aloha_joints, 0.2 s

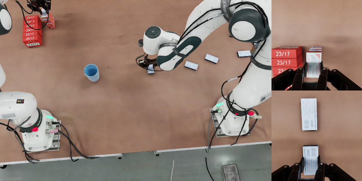R joints 25 24 27 -134 -25 154 71, 281 -114 24, 0 -1 -100, 4 -100 1, 35. L joints -4 31 1 -100 1 131 -6, 663 509 113, 0 2 -100, 5 -100 -2, 35. Camera -277 4 1184, 34 -2 -94, -8 -100 -1
[-0.074, 0.548, 0.026, -1.747, 0.021, 2.281, -0.104, 0.39, 0.438, 0.422, 0.470, -2.347, -0.430, 2.684, 1.236, 0.39]

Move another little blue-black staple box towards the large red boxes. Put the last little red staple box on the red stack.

[-0.067, 0.552, 0.021, -1.745, 0.001, 2.287, -0.081, 0.00, 0.445, 0.428, 0.463, -2.347, -0.438, 2.698, 1.239, 0.00]
